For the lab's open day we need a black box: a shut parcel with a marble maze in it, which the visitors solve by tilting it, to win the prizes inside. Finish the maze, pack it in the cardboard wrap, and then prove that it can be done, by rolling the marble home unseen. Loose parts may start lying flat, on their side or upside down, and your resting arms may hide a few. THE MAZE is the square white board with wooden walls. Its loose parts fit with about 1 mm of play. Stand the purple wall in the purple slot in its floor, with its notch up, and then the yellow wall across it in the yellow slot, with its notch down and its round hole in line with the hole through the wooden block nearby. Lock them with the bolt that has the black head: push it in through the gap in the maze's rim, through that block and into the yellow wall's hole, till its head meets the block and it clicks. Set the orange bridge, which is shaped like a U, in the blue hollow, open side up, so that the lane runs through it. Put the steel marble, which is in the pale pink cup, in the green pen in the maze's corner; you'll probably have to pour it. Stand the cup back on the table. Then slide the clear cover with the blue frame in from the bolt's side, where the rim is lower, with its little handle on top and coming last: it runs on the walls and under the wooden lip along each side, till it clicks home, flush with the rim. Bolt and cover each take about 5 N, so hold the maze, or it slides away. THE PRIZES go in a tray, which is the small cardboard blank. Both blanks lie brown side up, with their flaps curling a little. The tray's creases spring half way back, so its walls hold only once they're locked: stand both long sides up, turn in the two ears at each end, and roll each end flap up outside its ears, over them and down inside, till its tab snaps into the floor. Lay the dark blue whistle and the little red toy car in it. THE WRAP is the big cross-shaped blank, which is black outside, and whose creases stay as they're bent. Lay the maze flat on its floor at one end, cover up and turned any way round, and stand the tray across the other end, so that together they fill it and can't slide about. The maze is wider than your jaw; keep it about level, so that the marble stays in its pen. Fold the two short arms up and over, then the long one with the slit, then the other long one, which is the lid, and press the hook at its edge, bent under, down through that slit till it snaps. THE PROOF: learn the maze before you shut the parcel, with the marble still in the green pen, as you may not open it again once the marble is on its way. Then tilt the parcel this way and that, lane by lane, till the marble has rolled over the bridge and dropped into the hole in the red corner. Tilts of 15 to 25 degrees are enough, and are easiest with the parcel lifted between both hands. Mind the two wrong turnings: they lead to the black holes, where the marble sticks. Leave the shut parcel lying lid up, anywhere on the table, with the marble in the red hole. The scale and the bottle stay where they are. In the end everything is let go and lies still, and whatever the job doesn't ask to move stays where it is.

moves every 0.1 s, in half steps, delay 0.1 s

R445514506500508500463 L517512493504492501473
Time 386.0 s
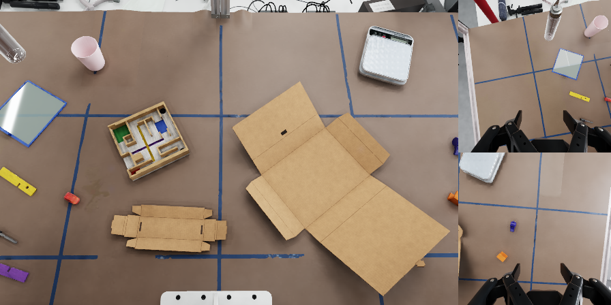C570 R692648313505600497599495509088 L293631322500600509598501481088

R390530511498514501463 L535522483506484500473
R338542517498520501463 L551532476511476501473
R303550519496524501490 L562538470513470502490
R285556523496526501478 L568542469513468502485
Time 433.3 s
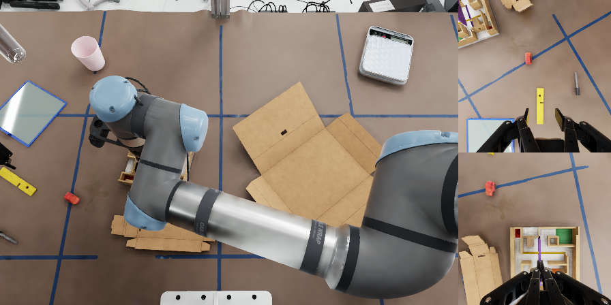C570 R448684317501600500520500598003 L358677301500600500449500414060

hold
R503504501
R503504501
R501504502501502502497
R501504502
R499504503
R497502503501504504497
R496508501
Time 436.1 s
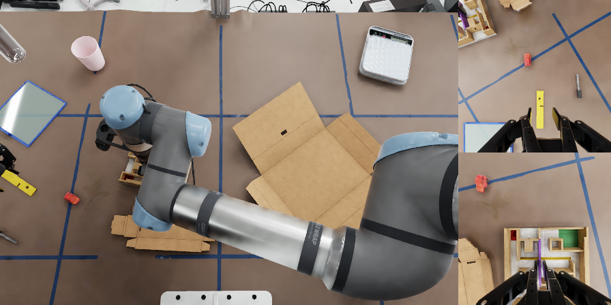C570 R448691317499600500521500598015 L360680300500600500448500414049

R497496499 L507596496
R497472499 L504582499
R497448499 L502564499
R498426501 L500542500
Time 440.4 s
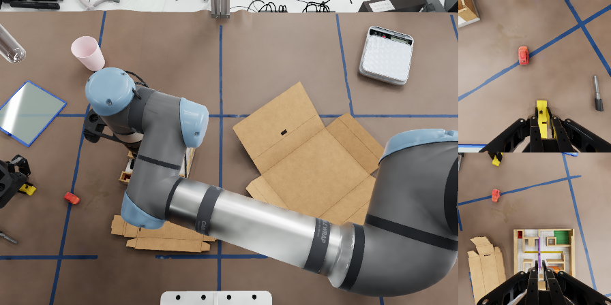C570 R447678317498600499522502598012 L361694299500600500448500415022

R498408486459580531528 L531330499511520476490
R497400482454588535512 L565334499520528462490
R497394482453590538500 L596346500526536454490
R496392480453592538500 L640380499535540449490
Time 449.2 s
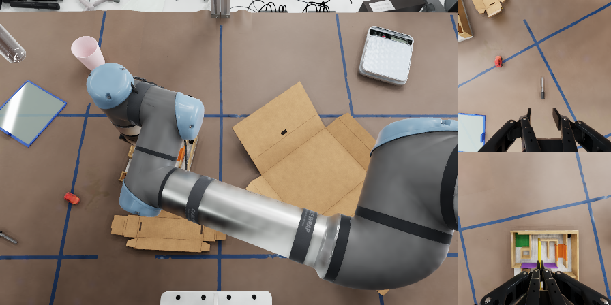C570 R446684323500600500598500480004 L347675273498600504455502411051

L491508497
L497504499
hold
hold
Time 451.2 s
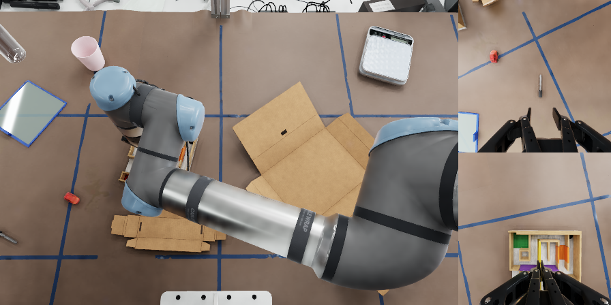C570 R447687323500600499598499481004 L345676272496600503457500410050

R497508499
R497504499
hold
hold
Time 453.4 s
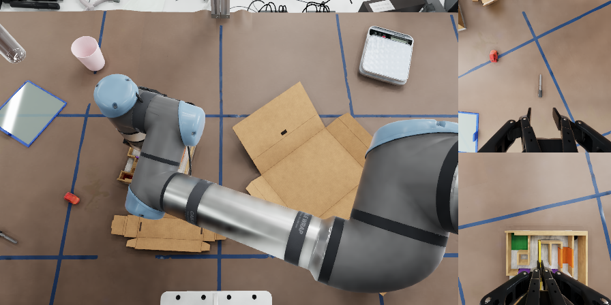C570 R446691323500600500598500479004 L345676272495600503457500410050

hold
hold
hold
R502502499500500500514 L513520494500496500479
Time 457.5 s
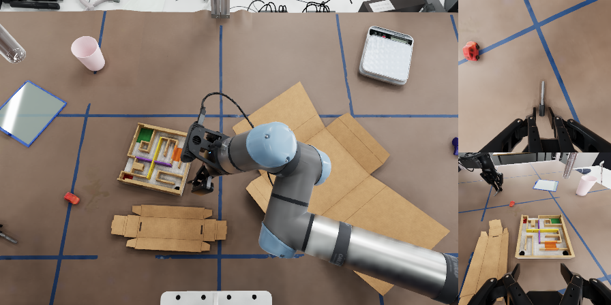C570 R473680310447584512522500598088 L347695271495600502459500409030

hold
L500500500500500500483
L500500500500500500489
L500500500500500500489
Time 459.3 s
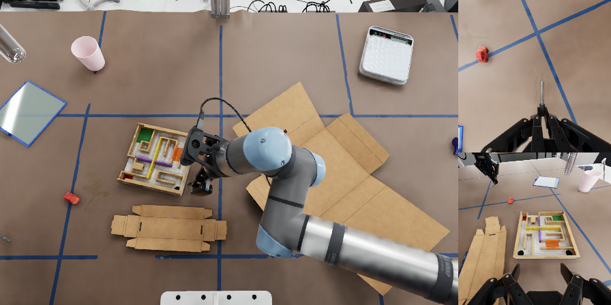C570 R472687310447584512522500598088 L348687272495600502460500408011

R480554502 L635442598499488496490
R478530505 L664466619499486496490
R476514505 L681480630498484494490
R482506503 L691488638498482494490
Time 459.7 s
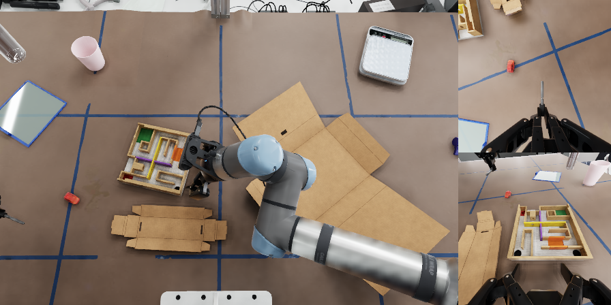C570 R470695311447584512522500598088 L362679282496600502464500407012

R486502502 L694492639498482494490
R492500500 L694494641499482496490
R496500501 L697494642499482496490
L691498638499482496490
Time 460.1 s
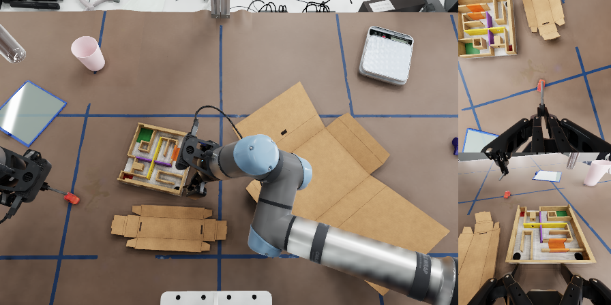C570 R468695311447584512522500598088 L385678298498600501471500404012

L686502633499482496490
L645528604499486496490
L605554576499490496490
L565580547499494498490
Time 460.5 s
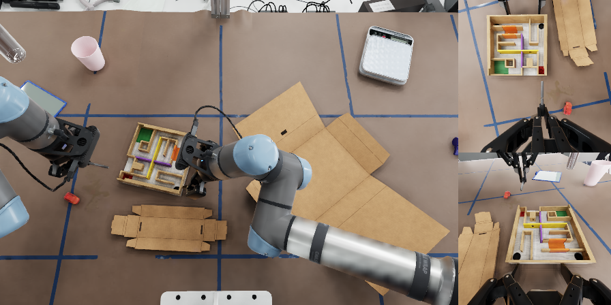C570 R468695311447584512522500598088 L406679314500600500478500402012

L537600526
L520582511
L510560505
L507534502
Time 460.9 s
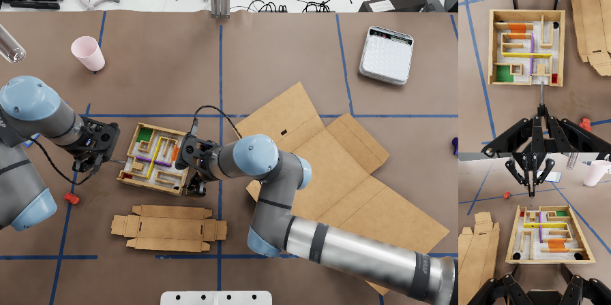C570 R468695311447584512522500598088 L412689318500600500480500402011

L504518501
L504508501
L503504501
hold
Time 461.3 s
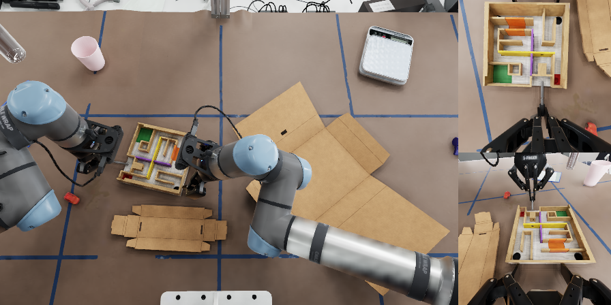C570 R468695311447584512522500598088 L412692318500600500480500402011

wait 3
L504500499
L506502500500504500490
L508504500
L511506501500506500490
L513506500
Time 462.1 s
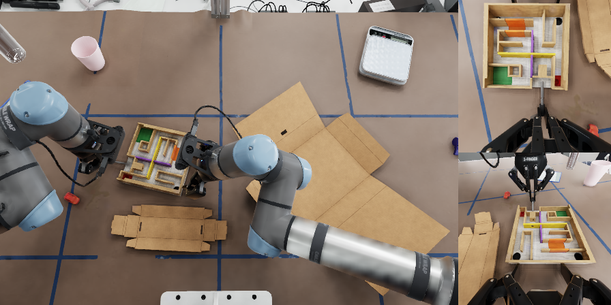C570 R468695311447584512522500598088 L413692318500600500479500402011

L514504498
L516502497
L516500497
L515500495
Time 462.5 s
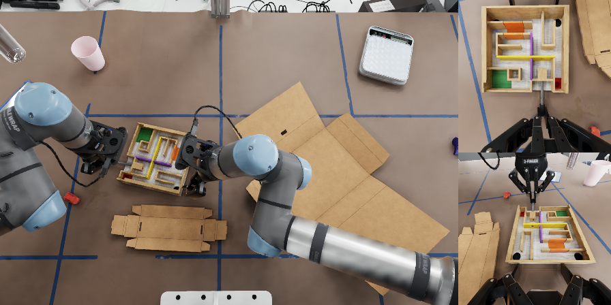C570 R468695311447584512522500598088 L415693318500600500477500403011

L515500495
L511500496
L508500498
L506500498
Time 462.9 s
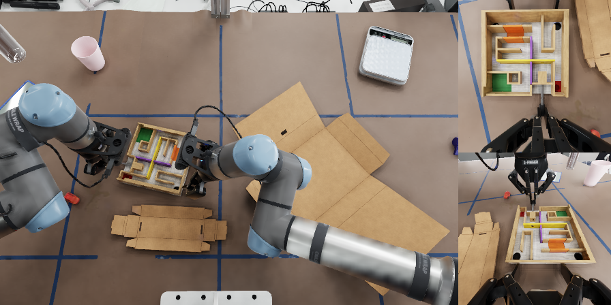C570 R468695311447584512522500598088 L417693318500600500477500403012

hold
hold
hold
hold
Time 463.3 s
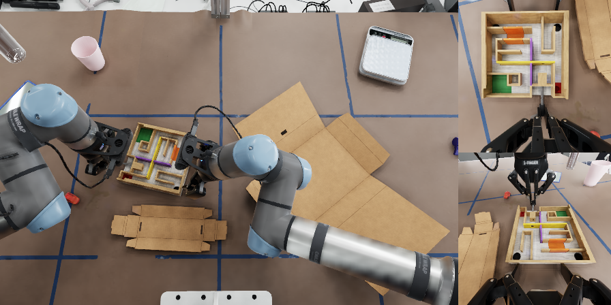C570 R468695311447584512522500598088 L417693318500600500477500403012

hold
L510500497
L520500496
L531500492
L537500491498500501490
L543500491
L543500491
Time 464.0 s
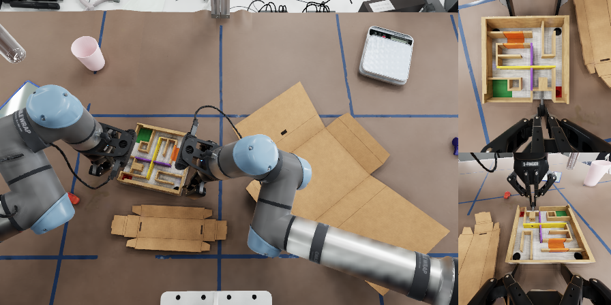C570 R468695311447584512522500598088 L420693317500600500477500403012

L537502493
L529500493
L524500495
L520500496
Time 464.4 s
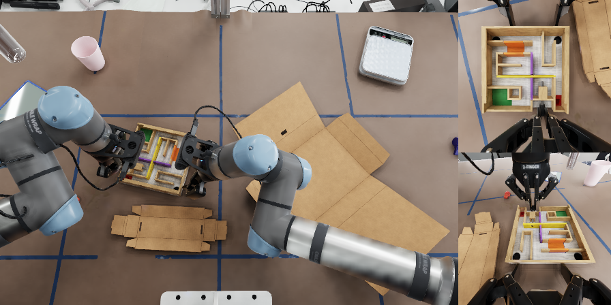C570 R468695311447584512522500598088 L425693316500600499477499403012

L518500497
L516500497
L512502498
L508502498
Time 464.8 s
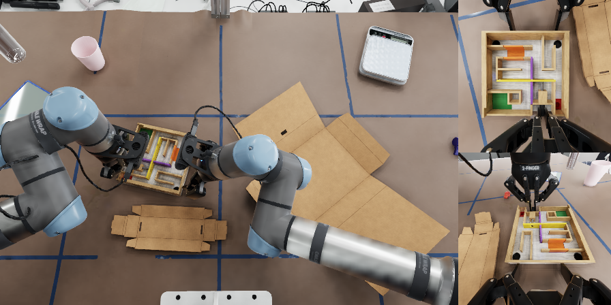C570 R468695311447584512522500598088 L427693315500600499477499403012

L504502499
hold
hold
L502500499500500500514
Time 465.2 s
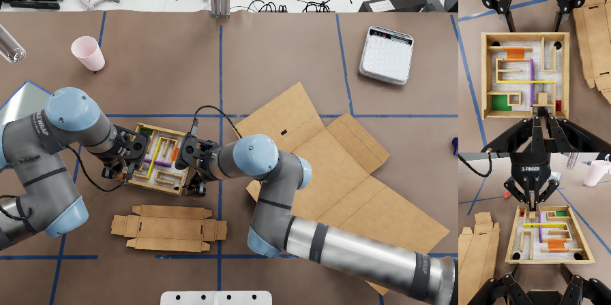C570 R468695311447584512522500598088 L428693315500600499477499403012

L502500499500500500506
L500500500500500500506
L500500500500500500506
hold
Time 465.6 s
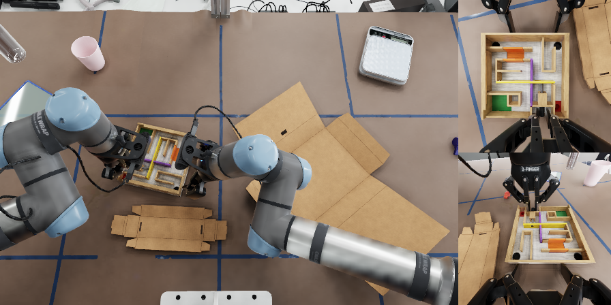C570 R468695311447584512522500598088 L428693315500600499477499403018

hold
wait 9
L496482501
L494464502
L490436501
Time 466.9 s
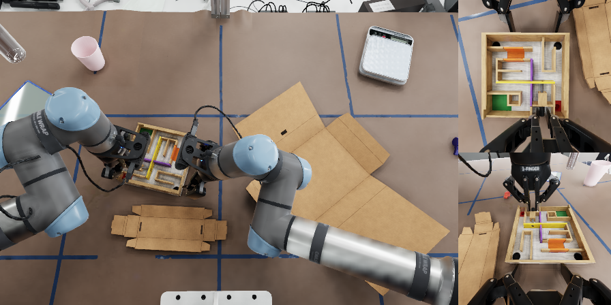C570 R468695311447584512522500598088 L428693315500600499477499403018

L486416502
L483386507504488501540
L479364515511478501540
L478356530523454499540
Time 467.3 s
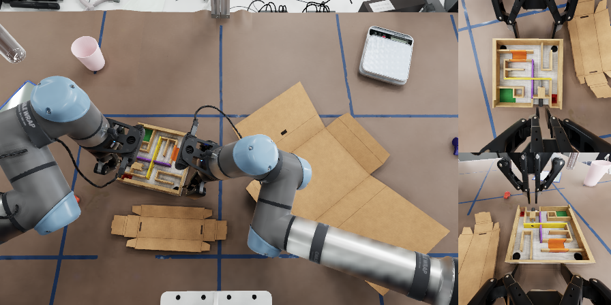C570 R468695311447584512522500598088 L426685316500600499478499403018

L474356546533436498540
L466384573540420494540
L461410596545412490540
L451442620550408485530
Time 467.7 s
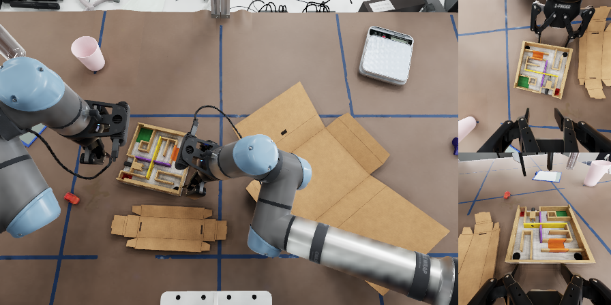C570 R468695311447584512522500598088 L423667321499599511502511401058

L448464636550406480530
L443480647552406478520
L439490653553406475506
L438494657554408471500
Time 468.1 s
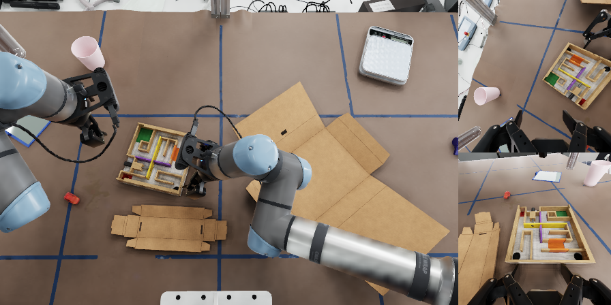C570 R468695311447584512522500598088 L418662335498596529536528411087

L436494658553410467500
L436496658555414460500
L438494659555416456500
L438494659556420451500
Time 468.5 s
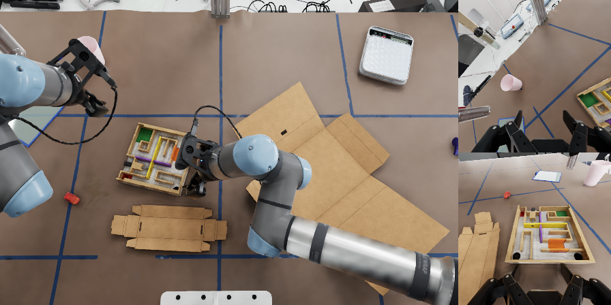C570 R468695311447584512522500598088 L410661353494588548569538439088

L438494659557422447500
L439500655558424444500
L440504652558426442500
L443528641559428440500
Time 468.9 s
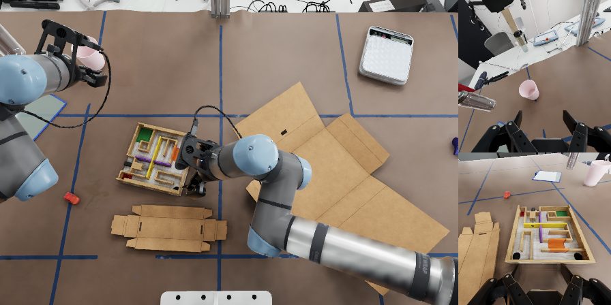C570 R468695311447584512522500598088 L402661375491574567593530479088

L448548631560432437500
L463544595546448452500
L477536560531466465500
L490522530519482480500
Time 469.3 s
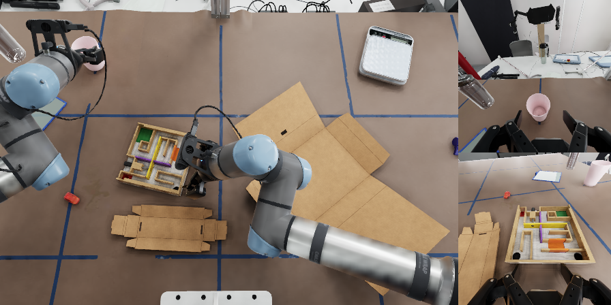C570 R468695311447584512522500598088 L395665391486559579599508511088

L498512513509492489500
L502506506505496494500
L504504501
L504502501
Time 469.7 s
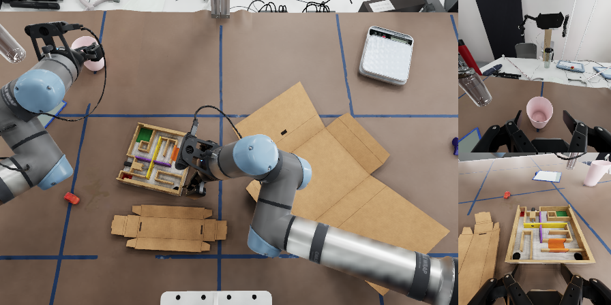C570 R468695311447584512522500598088 L394667394485556582598501517088

L504502499
hold
hold
hold
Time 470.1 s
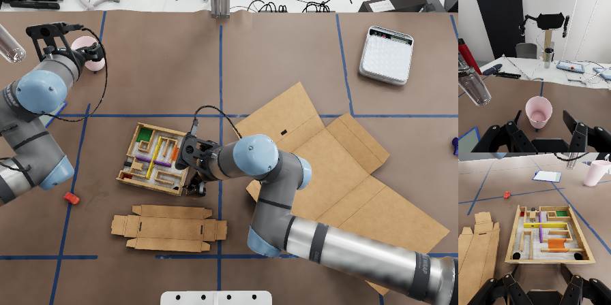C570 R468695311447584512522500598088 L394667394485555582598500518088

hold
L495542497
L492584496
L488596516
L487594538
L484580557
L484568570
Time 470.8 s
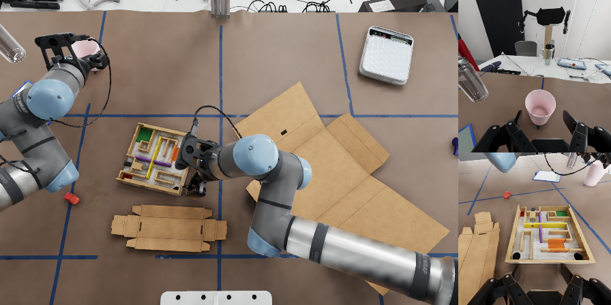C570 R468695311447584512522500598088 L393677395485556582598501517088

L486550563
L487536552
L490522535
L492512521
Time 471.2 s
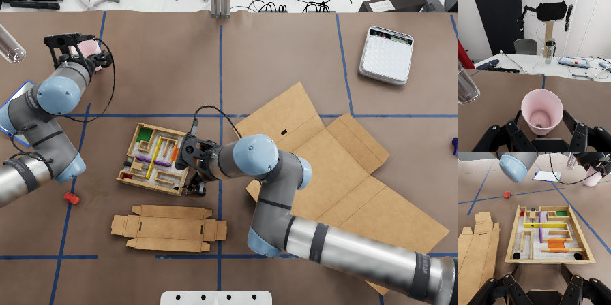C570 R468695311447584512522500598088 L392684402485556582598501517088

L493504513
L496500508
L497498505
hold
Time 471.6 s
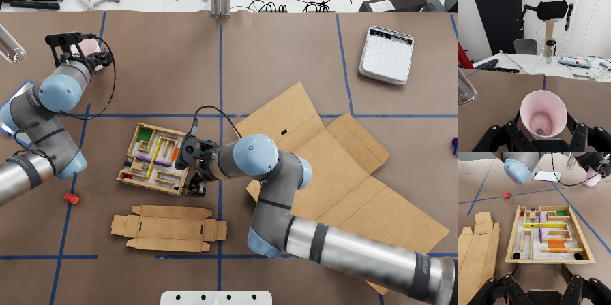C570 R468695311447584512522500598088 L391686404485556582598500518088

hold
hold
hold
L501500497500500500460
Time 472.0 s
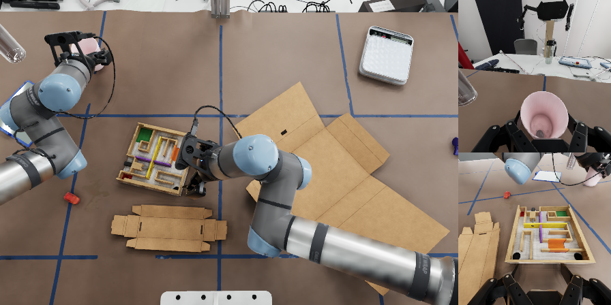C570 R468695311447584512522500598088 L391686405485555582598500518088

L499500498500500500460
L499502498500500500460
L499502498
L499502498500500500460
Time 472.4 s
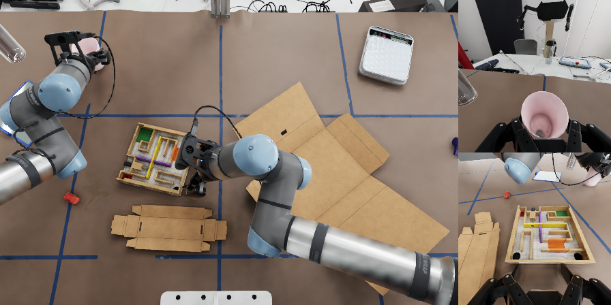C570 R468695311447584512522500598088 L391685405485555582598500518075

L499502498500500500460
L499502498500500500460
L500502500500500500460
hold
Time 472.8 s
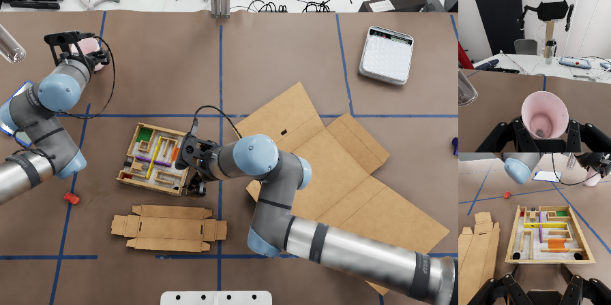C570 R468695311447584512522500598088 L391685404485555582598500518072

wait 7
L501462497
L501424497498502501490
L505412484495514504490
L507408475494526508490
L514432456491544511490
L519454440488558514490
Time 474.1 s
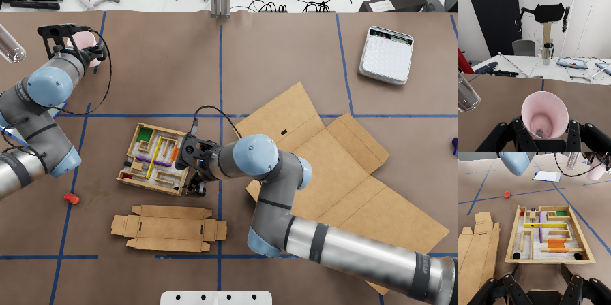C570 R468695311447584512522500598088 L392679403487556582599501515072

L524470430486568515490
L526480423486574517490
L528484420484578517490
L529486418484578517490
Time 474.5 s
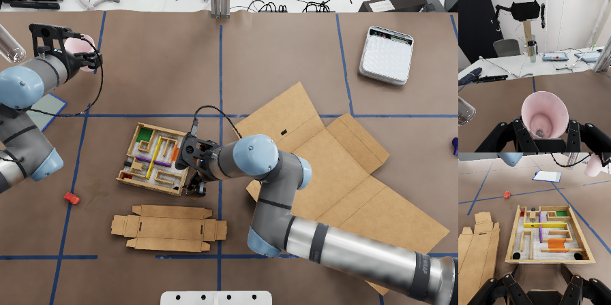C570 R468695311447584512522500598088 L394674396503561579599507490072

L528486416484580517490
L528488416484580517490
L528488414484580517490
L528488414484578517490
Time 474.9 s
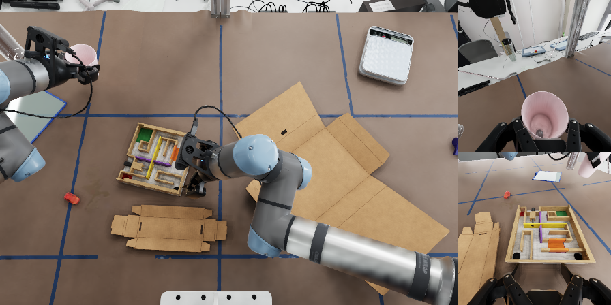C570 R468695311447584512522500598088 L398673384526568568588513454072

L528488414484578517490
L526488415484578517490
L526488415484578517490
L526488415484580517490
